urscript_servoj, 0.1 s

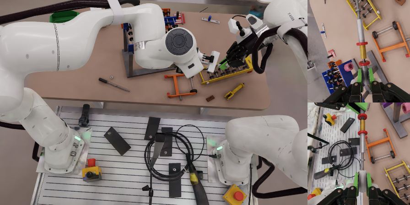R joints 8 -41 -11 -149 29 92 -85, 269 -288 229, -25 59 -77, 94 -4 -34, 14. L joints -41 -8 -27 -120 28 130 18, 277 -124 250, 47 -15 -87, -86 16 -49, 11. Camera -258 -27 1010, 40 1 -92, 6 -100 1
servoj([0.1439, -0.7225, -0.1966, -2.5967, 0.5029, 1.6046, -1.4883]) # right
rq_move(213) # right
servoj([-0.7164, -0.1371, -0.4729, -2.0914, 0.4820, 2.2667, 0.3058]) # left
rq_move(223) # left

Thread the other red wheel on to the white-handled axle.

servoj([0.1448, -0.7222, -0.1981, -2.5961, 0.5022, 1.6038, -1.4886]) # right
rq_move(255) # right
servoj([-0.7149, -0.1860, -0.4547, -2.1366, 0.4540, 2.2823, 0.3361]) # left
rq_move(254) # left
